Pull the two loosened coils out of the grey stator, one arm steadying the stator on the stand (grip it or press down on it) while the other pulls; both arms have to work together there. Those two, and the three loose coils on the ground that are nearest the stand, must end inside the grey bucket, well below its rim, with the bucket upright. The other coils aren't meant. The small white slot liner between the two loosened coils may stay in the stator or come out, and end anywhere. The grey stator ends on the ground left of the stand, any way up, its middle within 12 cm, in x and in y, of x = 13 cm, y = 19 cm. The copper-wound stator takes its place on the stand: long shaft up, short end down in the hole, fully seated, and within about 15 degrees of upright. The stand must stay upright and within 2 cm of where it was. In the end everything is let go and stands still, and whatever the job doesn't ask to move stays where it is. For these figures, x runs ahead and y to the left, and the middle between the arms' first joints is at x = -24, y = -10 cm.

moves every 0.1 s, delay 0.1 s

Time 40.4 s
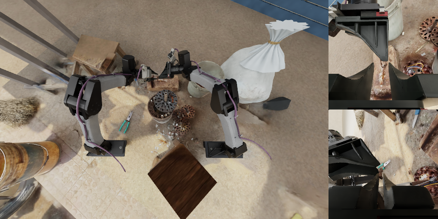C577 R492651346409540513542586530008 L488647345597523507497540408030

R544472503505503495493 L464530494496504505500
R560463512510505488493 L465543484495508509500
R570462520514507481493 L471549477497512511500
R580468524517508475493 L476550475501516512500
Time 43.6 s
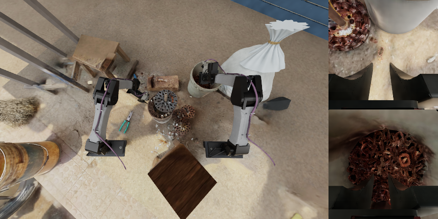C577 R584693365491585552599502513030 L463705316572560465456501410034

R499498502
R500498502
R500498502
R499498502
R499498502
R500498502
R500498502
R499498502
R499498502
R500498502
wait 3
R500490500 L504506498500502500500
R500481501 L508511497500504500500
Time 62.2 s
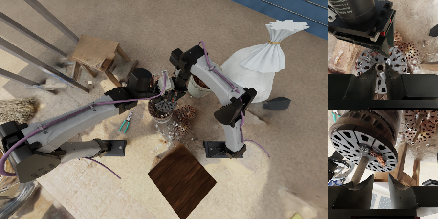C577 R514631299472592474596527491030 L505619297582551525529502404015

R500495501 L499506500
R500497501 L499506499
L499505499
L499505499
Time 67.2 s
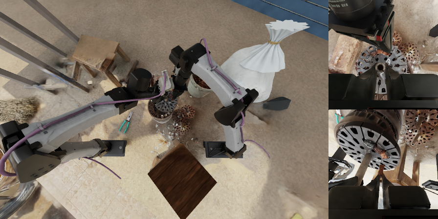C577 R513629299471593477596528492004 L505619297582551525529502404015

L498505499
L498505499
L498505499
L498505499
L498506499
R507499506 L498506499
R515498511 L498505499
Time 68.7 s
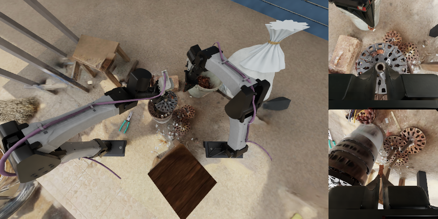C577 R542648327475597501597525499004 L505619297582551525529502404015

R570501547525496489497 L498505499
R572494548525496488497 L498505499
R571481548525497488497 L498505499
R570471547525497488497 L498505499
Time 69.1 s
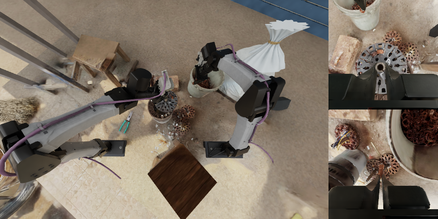C577 R560651342482596522598518506004 L505619297582551525529502404015

R568472547525497489497 L498505499
R567478547525496489497 L498506499
R554509534519497490497 L498505499
R540537522513498491497 L498505499
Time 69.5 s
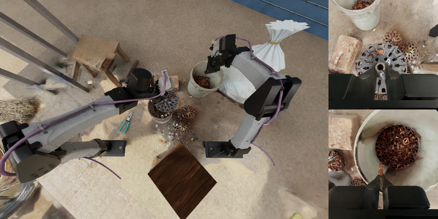C577 R582649363488585551599507511003 L505619297582551525529502404015

R522562505504498493497 L498506499
R510579496499499495497 L498506499
R506590489495500496497 L498505499
R506589487494501497497 L498505499
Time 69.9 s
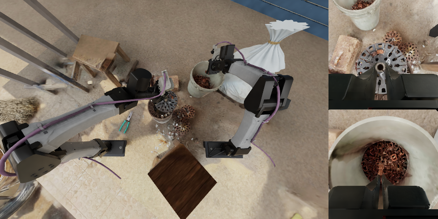C577 R585668367490583555599503514003 L505619297582551525529502404015

R506571489495501498497 L498505499
R505555491497501498497 L498506499
R504539493 L498506499
R503531493 L498505499
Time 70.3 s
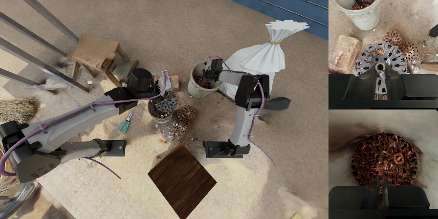C577 R585687365490584553599503514003 L505619297582551525529502404015

R503521492 L498506499
R504513493 L498505499
R504507494499502498527 L498505499
R504505495499502498527 L498506499
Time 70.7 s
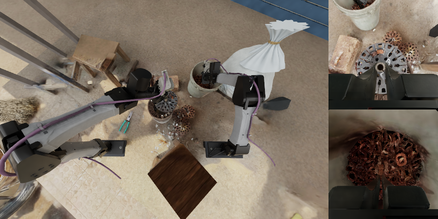C577 R585691365490585552599503514010 L505619297582551525529502404015

R504505495499502498520 L498505499
R504505495 L498505499
R504505495 L498505499
R503505495 L498505499
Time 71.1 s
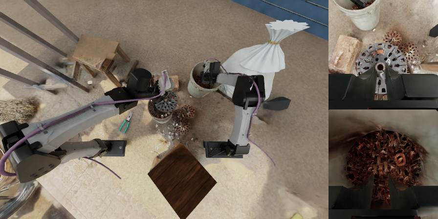C577 R586692364491585552599502513030 L505619297582551525529502404015

R502503496 L498505499
R500502498 L498506499
L498506499
L498506499
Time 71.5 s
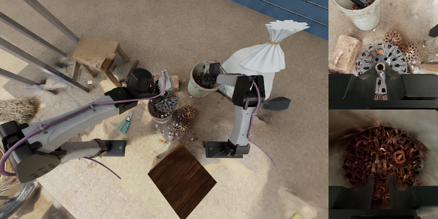C577 R587693363493585552599501513030 L505619297582551525529502404015

L498505499
L498506499
L498505499
L498505499
L498505499
R500490500 L498505499
R500480501 L498505499
R500459502 L498506499
R499437506 L498506499
R499405516506500501500 L498505499
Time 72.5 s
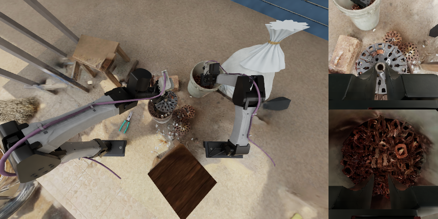C577 R587690358493590543599502512030 L505619297582551525529502404015

R498381524510500501500 L498505499
R495368529512499502500 L498505499
R493364527513499502500 L498505499
R475378507509495503500 L498505499
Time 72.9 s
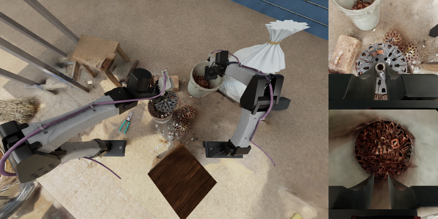C577 R587663360493590543599502512030 L505619297582551525529502404015

R458393488505492504500 L498505499
R436419469500488506500 L498505499
R421437459498485508500 L498505499
R416449451496485509500 L498505499
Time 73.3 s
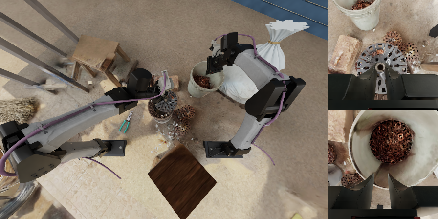C577 R569641348486593534597506524030 L505619297582551525529502404015

R418453447495485510500 L498505499
R420456443494486510500 L498505499
R422458441493486511500 L498505499
R423460442492487511500 L498505499
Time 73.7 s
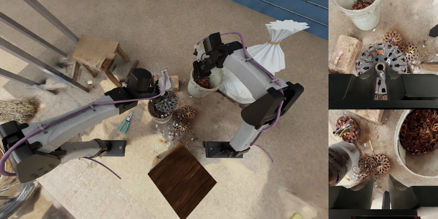C577 R547635331478595520592514536030 L505619297582551525529502404015

R424459444492488511500 L498505499
R432460454496490511500 L498506499
R439468461497492511500 L498505499
R451481466498496508500 L498505499
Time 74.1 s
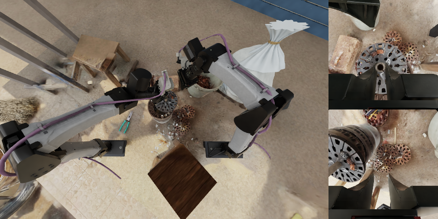C577 R525630314471595507586523546030 L505619297582551525529502404015

R457489471499498507500 L498505499
R465493477500499506500 L498505499
R474497479499500504500 L498505499
R485494485499500503500 L498506499
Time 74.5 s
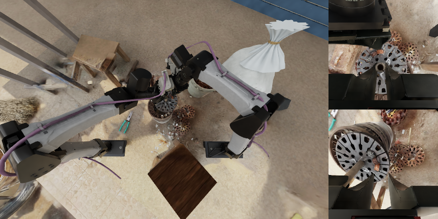C577 R513631306468594505584526547030 L505619297582551525529502404015

R491491491500500503500 L498505499
R495489495501500503500 L498505499
R496489495 L498505499
R496489495501499503500 L498505499
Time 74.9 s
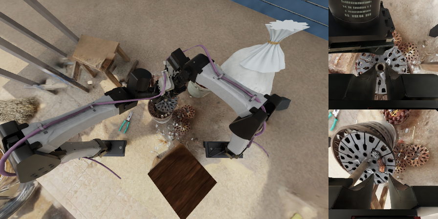C577 R513632306468594505585527546030 L505619297582551525529502404015

R496488495501499503500 L498505499
R496487496501498503500 L498505499
R496488496501498503500 L498505499
R497489498502499502500 L498505499
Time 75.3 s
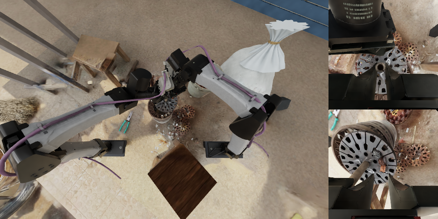C577 R512631305466594505584528546030 L505619297582551525529502404015

R499491499 L498505499
R500495500 L498506499
L498506499
L498505499
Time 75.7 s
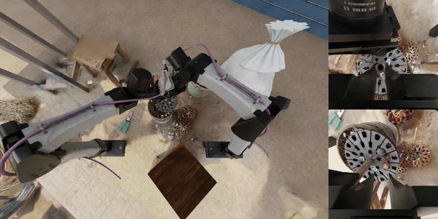C577 R511629304465594506584528547030 L505619297582551525529502404015

L498505499
R501507501 L498505499
R501513501 L498505499
R501519500 L498506499
R503520499 L498506499
R503519499 L498505499
